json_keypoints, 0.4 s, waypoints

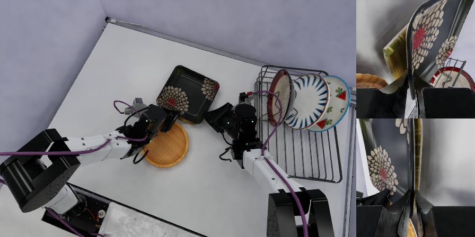R 445 -11 48, 58 62 -52, -4 -62 -79, 7. L 414 98 43, 80 -11 -59, 58 -10 81, 8. Camera 155 -5 774, 31 11 -94, 33 -94 0
{"right": {"points": [375.2, -85.4, 110.4, 445.7, -2.3, 58.3, 444.6, -18.8, 37.4]}, "left": {"points": [317.9, 110.8, 113.7, 422.4, 96.6, 54.7, 406.2, 99.5, 32.1]}}

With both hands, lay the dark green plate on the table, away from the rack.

{"right": {"points": [374.8, -84.2, 132.3, 444.2, -3.3, 76.2, 443.3, -15.8, 60.7]}, "left": {"points": [317.3, 111.0, 137.1, 419.1, 98.1, 74.1, 407.4, 100.1, 58.0]}}
